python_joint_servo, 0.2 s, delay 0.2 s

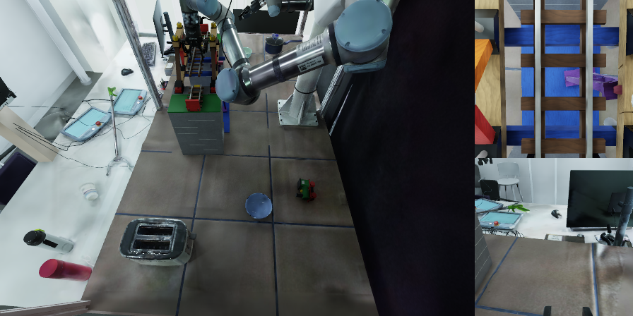R joints 73 -110 134 -224 -100 222, 437 -701 332, 82 10 -57, 13 -99 1, 32. L joints -59 -165 -78 -54 -126 44, 640 75 428, -1 4 -100, -100 -7 0, 54. Camera 384 1118 1019, 2 -57 -82, -100 -5 1
right.servo_j([1.268, -1.922, 2.334, -3.914, -1.749, 3.880])
right.gripper.move(0.032)
left.servo_j([-1.022, -2.875, -1.364, -0.950, -2.196, 0.776])
left.gripper.move(0.054)

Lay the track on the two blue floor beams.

left.servo_j([-0.996, -2.844, -1.365, -0.997, -2.185, 0.751])
left.gripper.move(0.014)
